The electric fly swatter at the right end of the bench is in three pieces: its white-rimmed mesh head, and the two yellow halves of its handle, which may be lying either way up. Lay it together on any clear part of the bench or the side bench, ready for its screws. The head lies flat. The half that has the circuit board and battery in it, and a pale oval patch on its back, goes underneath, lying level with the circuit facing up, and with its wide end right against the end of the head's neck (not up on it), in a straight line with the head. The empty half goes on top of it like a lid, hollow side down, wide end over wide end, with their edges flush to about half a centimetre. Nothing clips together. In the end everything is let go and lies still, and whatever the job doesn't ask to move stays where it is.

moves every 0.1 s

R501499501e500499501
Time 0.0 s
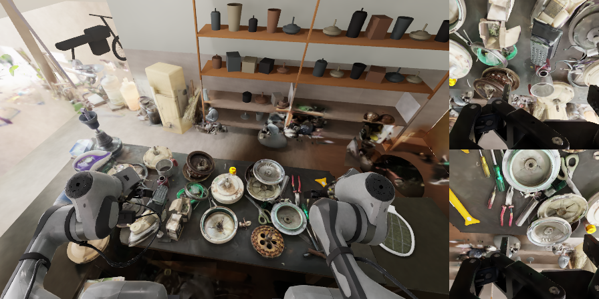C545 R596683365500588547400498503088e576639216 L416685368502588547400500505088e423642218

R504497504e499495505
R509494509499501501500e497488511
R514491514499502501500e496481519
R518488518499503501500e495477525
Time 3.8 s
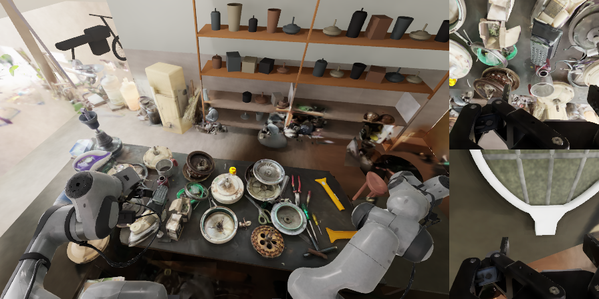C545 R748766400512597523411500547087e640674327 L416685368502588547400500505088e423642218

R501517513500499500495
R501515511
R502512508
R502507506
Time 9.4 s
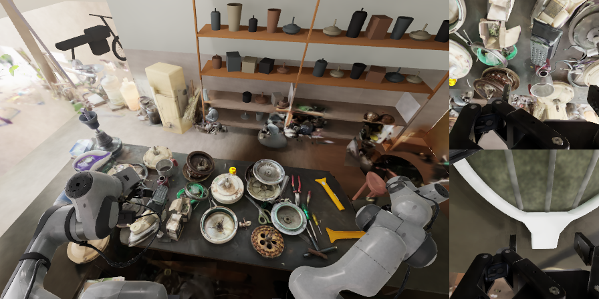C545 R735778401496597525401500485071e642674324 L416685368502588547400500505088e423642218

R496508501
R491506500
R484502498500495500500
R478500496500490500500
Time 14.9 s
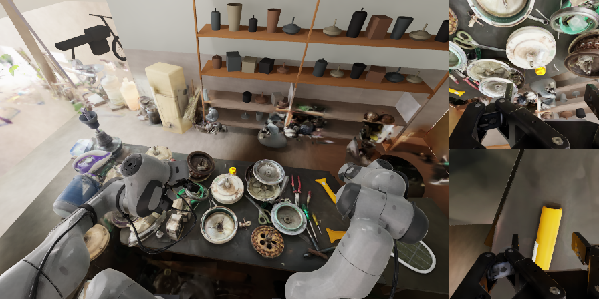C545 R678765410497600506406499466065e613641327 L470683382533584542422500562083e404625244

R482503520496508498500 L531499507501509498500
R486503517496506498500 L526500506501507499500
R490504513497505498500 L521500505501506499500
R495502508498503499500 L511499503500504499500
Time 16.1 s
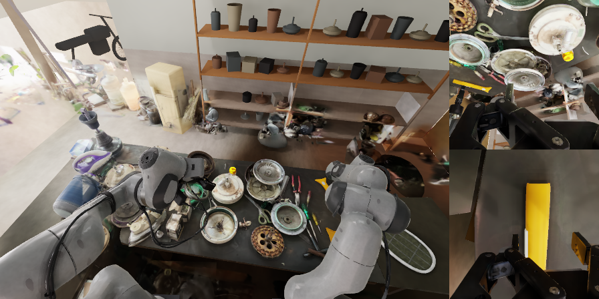C545 R670772418499600500403499476065e610646334 L487683385542582538433500574083e404620256

R499503503 L505500502
R501500502 L502499501
R502498501
R500498501
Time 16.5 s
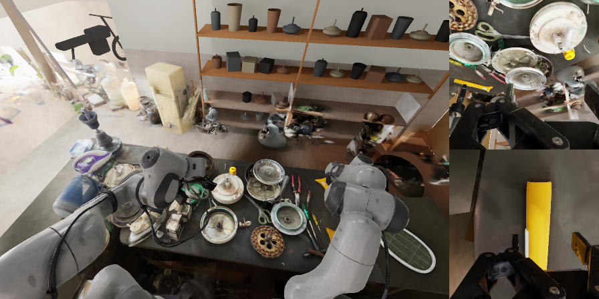C545 R670773418499600500403500476065e610647335 L488683385542582538433500575083e404620257

hold
hold
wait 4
R502507503
R504512504499501500500
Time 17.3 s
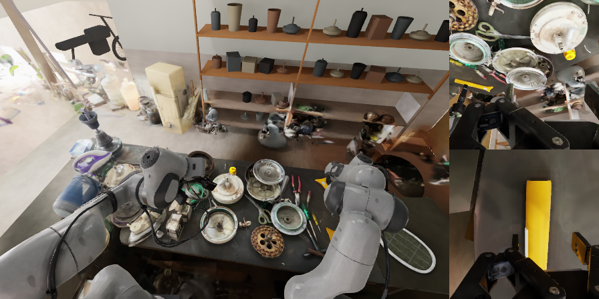C545 R670774419500600500403500476065e610647335 L488683385543582538434500575083e404620257

R504515506
R503509504
R501505502
R500505501
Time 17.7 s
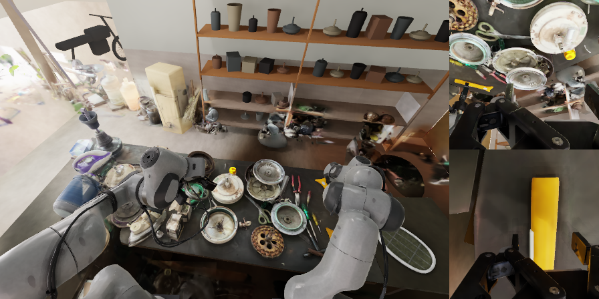C545 R671777420500600499403500477065e611651337 L488683385543582538434500575083e404620257

R500508501
R501509502
R500508502
R500506502
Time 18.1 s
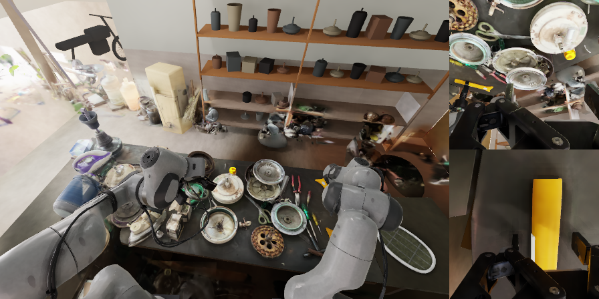C545 R671780420500600499403500477065e612652338 L488683385543582538434500575083e404620257

R500503501501500501460
R500501501501500501460
R500501501501500500460
R499501501501500500460
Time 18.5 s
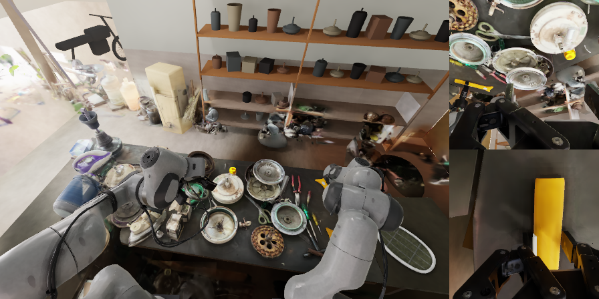C545 R672780420500600500403500477038e612653338 L488683385543582538434500575083e404620257

R498503500500500501460
R499504499500500501468
R499504499500500501468
R499504499500500500468
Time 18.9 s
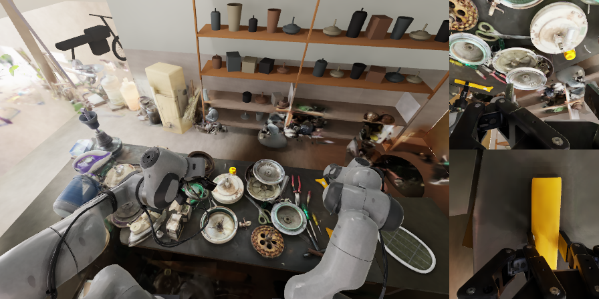C545 R672780420500600500403500477032e612653338 L488683385543582538434500575083e404620257

R499504499
R499504499
R499504499
R499504499
R499489499 L511502500501502499500
R499474499 L522504499501503499500
R499467500 L524506501501502499500
R496465496498504500490 L524506502502502499495
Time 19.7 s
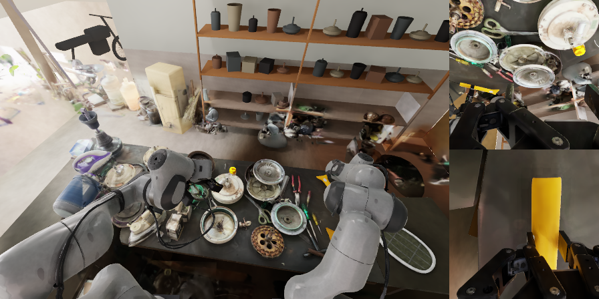C545 R671771420499600500402499478032e610647335 L496685384545581537437500577082e405619261

R493470492497508499490 L526504501502503498495
R494475494497507499490 L522504499501502498500
R491477492496509499490 L523505501502502498500
R489481489495512499490 L529504501502503498500
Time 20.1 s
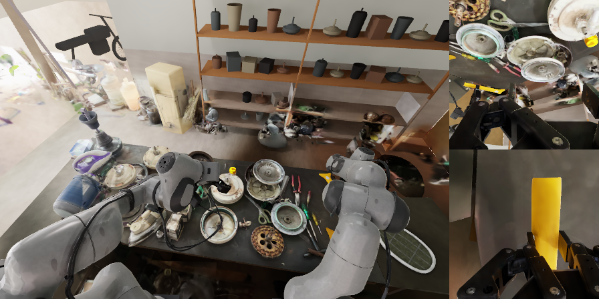C545 R667761417499600494400498492032e606642332 L505686384549579537440500580078e407617265

R486480488494513498490 L537507500502504497500
R484479488494514499490 L536508502502504498500
R487483487494514500490 L533506501502504497500
R487485488495514500490 L533505500502504497500
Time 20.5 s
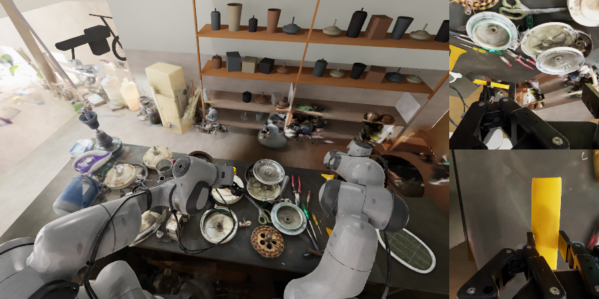C545 R661754412497599486401499513032e602638330 L520689383554576535445500584078e413615274

R486484488495514500490 L534506501502504497500
R485483488495514500490 L534507501502504498500
R486483488495514501490 L534506501502504498494
R486484488495514501490 L534506501502503497494
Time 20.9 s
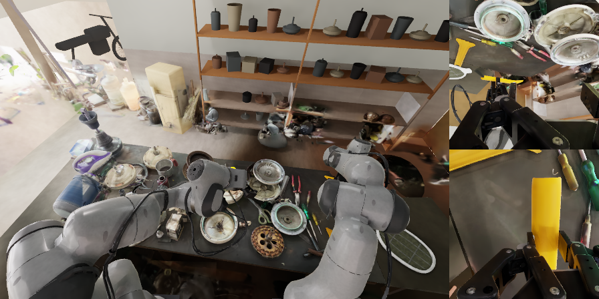C545 R654748406492597479406500533032e599635328 L534691382559573534450500587074e421613281

R485484489495514502490 L534506501501504497495
R485484489495514502490 L534507501502504497500
R486483489495514503490 L534505502502504497500
R486483489496514503490 L534506500502503497500
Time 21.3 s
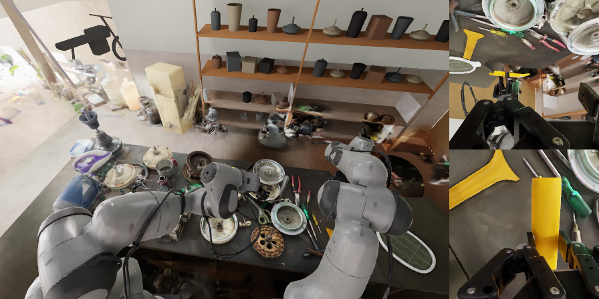C545 R648743402485595474414500550032e598633326 L547693382563570532455500589071e429613287

R485483489496514503490 L534507501501504497500
R484484489496514503490 L534506501501504497500
R484484489496514503490 L534506501501504497500
R485484489496514503490 L535506501502504497500
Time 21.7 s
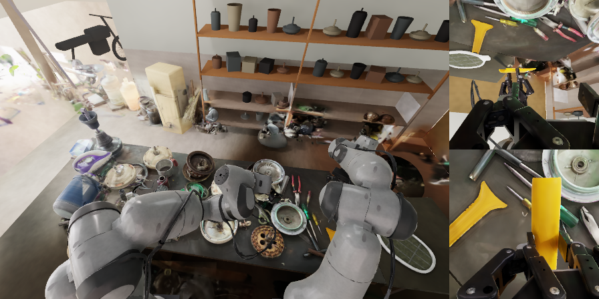C545 R641736397473592472428500569032e597630322 L563696381569567528462500592071e442615291

R485483489497514504490 L534507501502504497495
R485483489497514504490 L534507501501503497495
R485484488497514504490 L534506500501503497500
R484485489497514504490 L534506501501504497500
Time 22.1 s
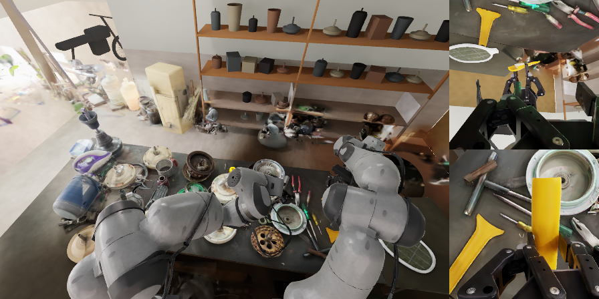C545 R634730392462589474444500583032e596626317 L577698380573563526467500594066e454619293

R484484489498514505490 L534507501501504497500
R485483489498514505490 L534507502501504498500
R492490493499508503490 L520504501
R493492495500507502490 L517504501500501498500
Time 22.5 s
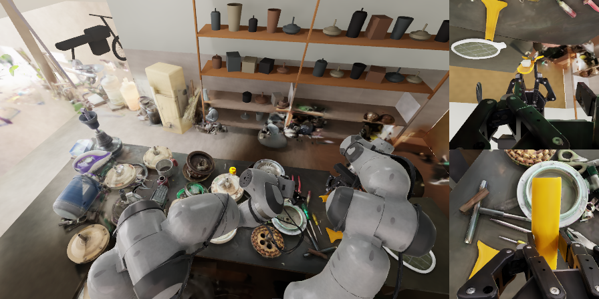C545 R629725388453586478458500591032e595623312 L588700380576561523472500596066e463623295

R491492495499508503490 L517504501500502498500
R490489493499509503490 L523506500501503498500
R495492496500505502490 L513506502
R496495498500504501490 L508502501
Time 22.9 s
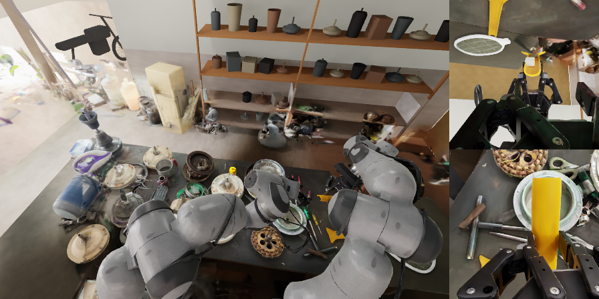C545 R626722386449584482467500594032e595621308 L595702379578559521474500597066e467626297

R496496498500505501490 L508501501500501499500
R496494497500505502490 L511504501
R496494497501504501490 L509505502
R497496498500503501490 L508503501500500499500
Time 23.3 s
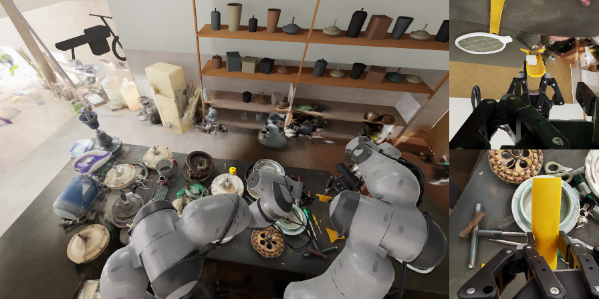C545 R624721385446583485473500596032e595620306 L599702379579558520476500597066e469627298

R496496498500503501490 L507502500
R497495498500503501490 L507504502500501500500
R497495498500503501490 L507504502
R499496499 L504502501
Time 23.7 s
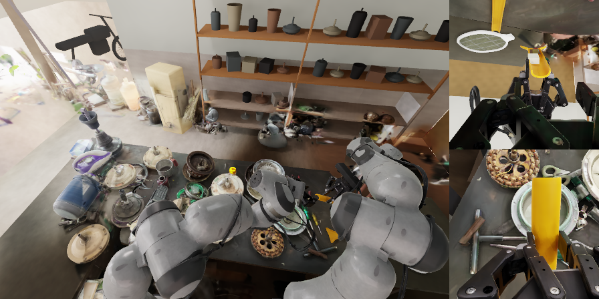C545 R623720384444582486476500597032e594620304 L601703379579558519477500597066e471628298

R500498500 L501502501
L500502501
L499502501
L499502501
L499502501
L500502501
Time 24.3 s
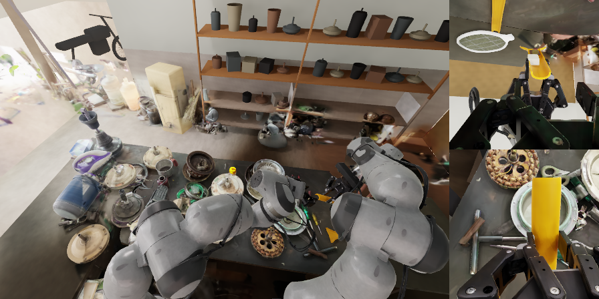C545 R623719384444582486477500597032e594619304 L602703379579558519477500597066e471628298

hold
hold
hold
L509508501501500499500
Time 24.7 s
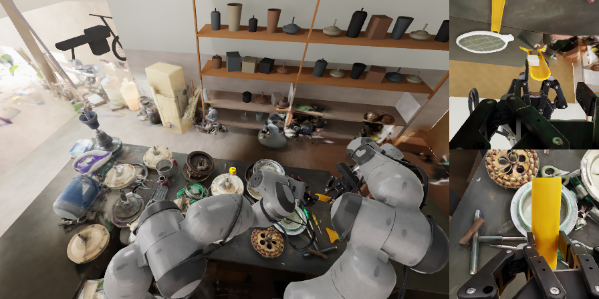C545 R623719384444582487477500597032e594619304 L602703379579558519477500597066e472629299

L517516502
L522519503
L518513503
L513507503500499499500
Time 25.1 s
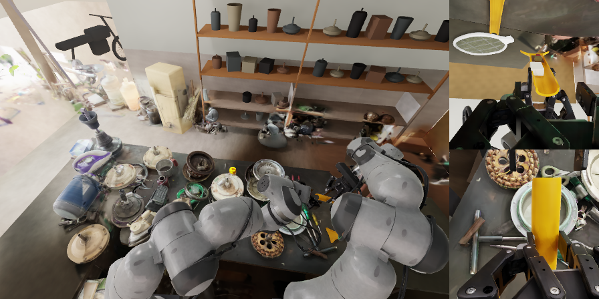C545 R623719384444582487477500597032e594619304 L609710380579558519477500597066e478635301

L506504502
L506504501
L507503501
L508505502
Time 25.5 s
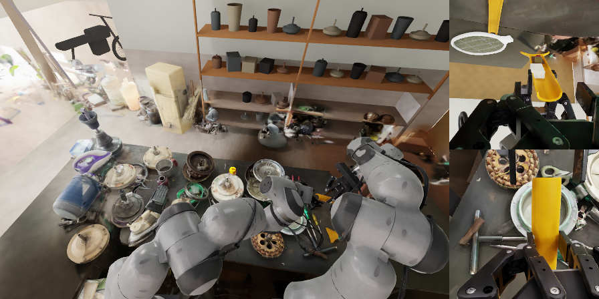C545 R623719384444582487477500597032e594619304 L612712381579557520476500597066e481637301

L507505502
L506503502
L506503501
L506504501
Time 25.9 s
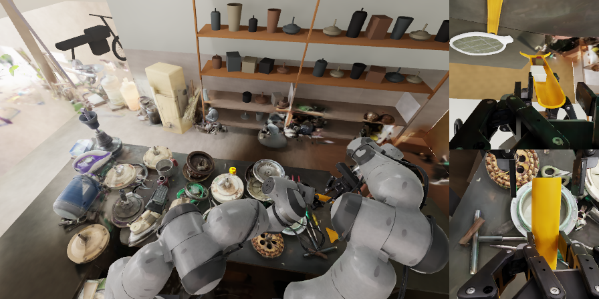C545 R623719384444582487477500597032e594619304 L614714381580557520476500597066e483639302

L504502501501500500460
L501500501501500500460
L500500500500500500460
L500500500500500500460
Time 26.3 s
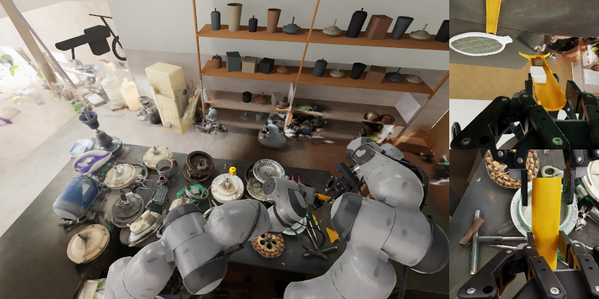C545 R623719384444582487477500597032e594619304 L615714382579557520476499597039e483640302

L500500500500500500460
L501500500500500500466
L500500500500500500468
L500500500500500500468
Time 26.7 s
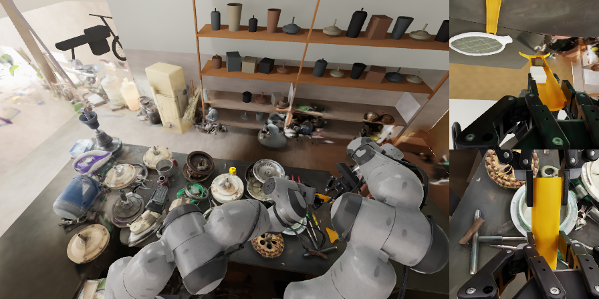C545 R623719384444582487477500597032e594619304 L615714382579557520476499597033e483640302

R499500500500500500537 L500500500500500500468
R499500500500500500537
R499500500500500500536
R500501500500500500527
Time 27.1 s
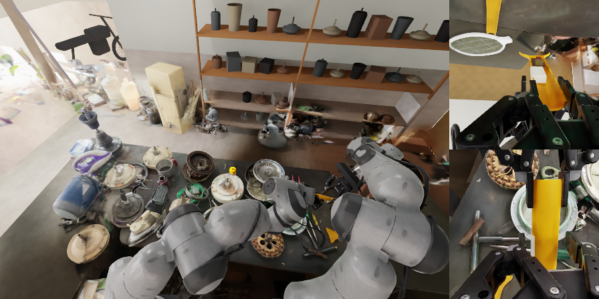C545 R623719384444582487477500597056e594619304 L615714382579557520476499597033e483640302

R500502500500500500517 L500499500482487495490
R500501501500500500508 L500499500464475491490
L501499499460471490490
L500499499459471489490
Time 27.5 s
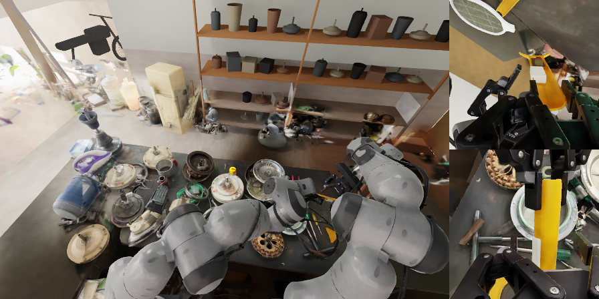C545 R623719384444582487477500597069e594619304 L615714382579557520448548571033e483640302

L500500499459470489490
L500500500459471489490
L500499500459471489490
L500499500460471489490
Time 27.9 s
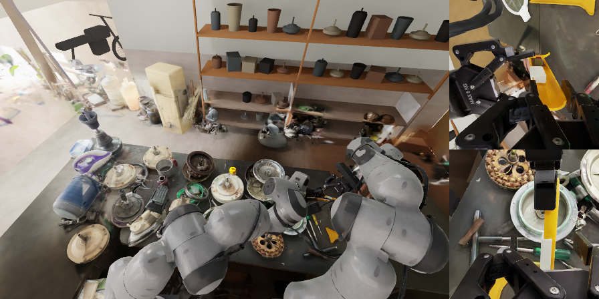C545 R623719384444582487477500597069e594619304 L615714382580557520442581501033e484640302

L500499499460471490490
L500499499460471490490
L501499499458470489490
L500500500458470489490
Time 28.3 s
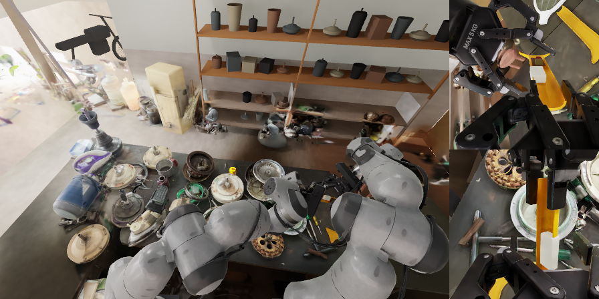C545 R623719384444582487477500597069e594619304 L615714381580557520469567433033e484640302

L500500500458470489490
L500500501458470489490
L500500501458469489490
L501500500458470489490
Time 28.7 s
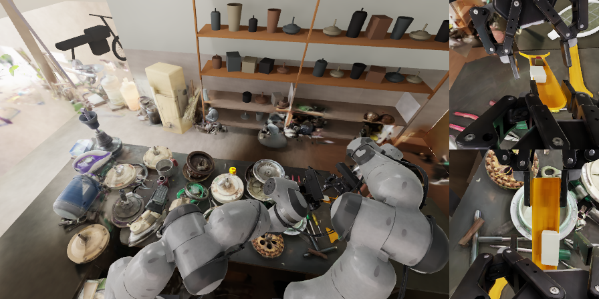C545 R623719384444582487477500597069e594619304 L615714381580557520514515402033e484640302

L501500500476482494490
L501499500493495499490
hold
hold
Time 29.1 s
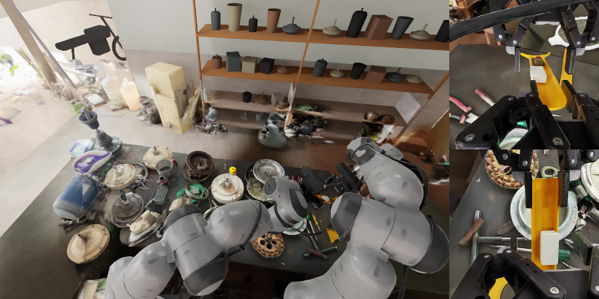C545 R623719384444582487477500597069e594619304 L615714381579557520524501403033e484640302

hold
hold
hold
R499503499500500500493
R498506498500500500493
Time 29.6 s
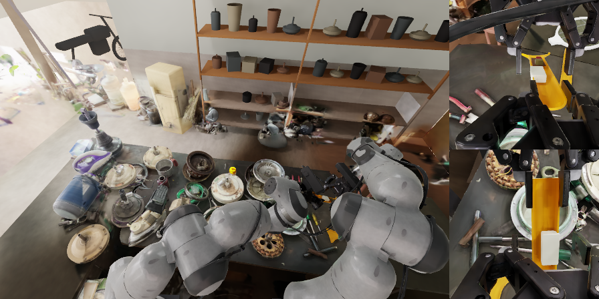C545 R623720384444582486477500597064e594619304 L615714381579557520524501403033e484640302

R497508498500500500495
R498506499
R498503500501500499460
R499501501501500499460
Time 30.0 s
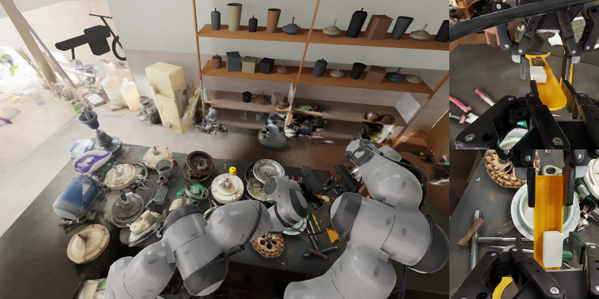C545 R622722384444582487477500597053e594619304 L615714381579557520524501403033e484640302

R499501500500500500460
R499500500500500500460
R499500500500500500462
R500500499500500500467
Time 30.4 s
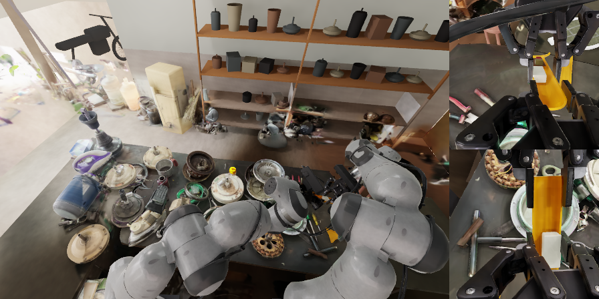C545 R622722384444582487477500597033e594619304 L615714381579558520524501403033e484640302

R500500499500500500467
R500500499500500500467
L499500501500500500529
L499500501500500500529
